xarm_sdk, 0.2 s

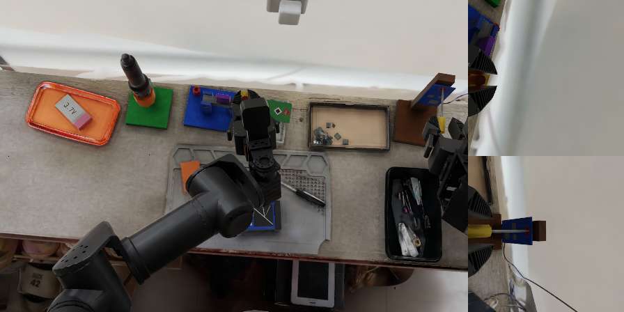R 491 -349 188, 76 -11 -64, -15 -99 0, 30. L 560 38 117, 85 16 -50, 19 -98 0, 14. Camera 155 48 1155, 26 1 -97, 4 -100 0
right.set_servo_cartesian([491.1, -348.5, 187.5, -179.6, -50.2, -8.9])
right.set_gripper_position(266)
left.set_servo_cartesian([559.6, 38.2, 116.6, 179.6, -60.0, 11.4])
left.set_gripper_position(122)

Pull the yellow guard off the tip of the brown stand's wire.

right.set_gripper_position(278)
left.set_servo_cartesian([560.3, 38.7, 116.8, 180.0, -60.1, 11.0])
left.set_gripper_position(109)
